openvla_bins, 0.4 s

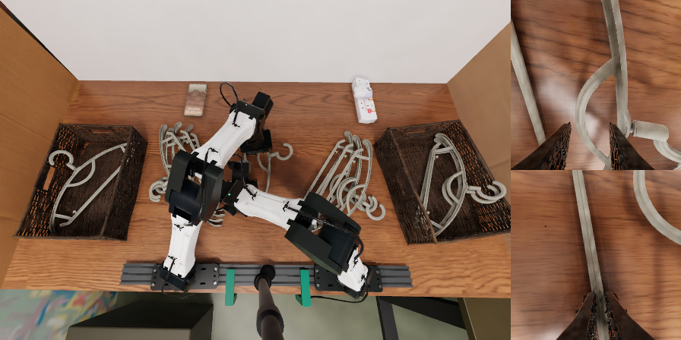R -28 47 803, 16 -23 96, 98 -6 -18, 6. L 16 -64 804, 18 33 93, 98 -17 -13, 31. Camera 791, -1 -36 -93

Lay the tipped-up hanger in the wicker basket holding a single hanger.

128 128 128 128 128 128 17 128 129 130 127 127 128 93
